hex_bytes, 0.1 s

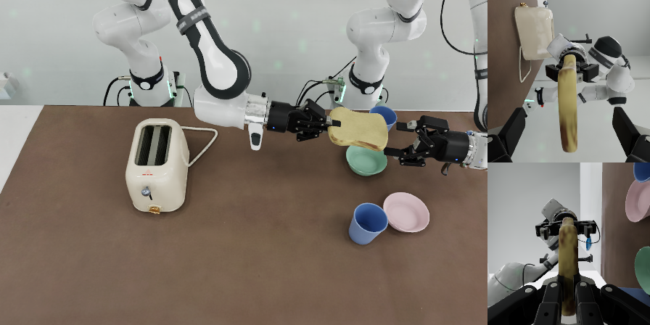R 227 644 578, 98 4 -17, -3 100 2, 11. L 352 646 540, -98 2 18, -1 -100 3, 88. Camera 884, 1 81 59, 100 -1 0

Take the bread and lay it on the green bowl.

8017FB7FE80080B7F5FFE800800800805807802000
